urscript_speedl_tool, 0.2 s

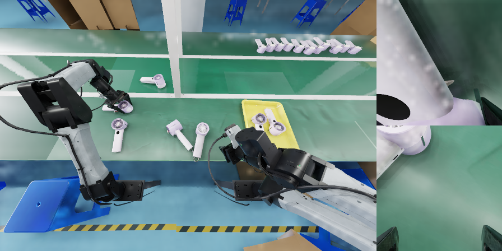R 183 460 131, -22 84 50, 86 -7 50, 67. L -363 528 374, 30 95 -13, 42 -1 91, 67. Camera 550, 2 90 44, 100 -2 0

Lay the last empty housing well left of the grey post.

speedl(in_tool([0.020, -0.130, 0.037, 0.07, 0.25, -0.28]), a=5) # right
rq_move(82) # right
speedl(in_tool([0.002, 0.000, 0.000, 0.00, -0.03, 0.00]), a=5) # left
rq_move(0) # left
